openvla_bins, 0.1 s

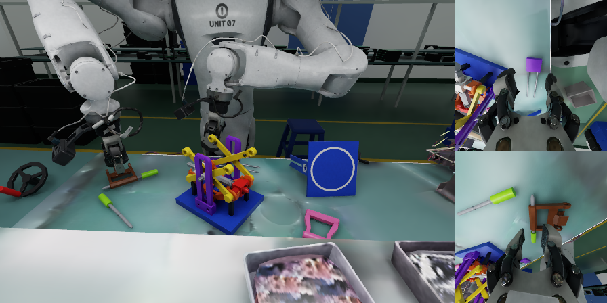R -301 45 602, -3 85 53, -56 -45 69, 34. L -46 -23 699, -16 88 44, 22 -41 89, 58. Camera 394, 0 -87 -49

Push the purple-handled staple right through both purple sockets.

128 128 128 128 128 128 71 127 129 131 130 132 124 123
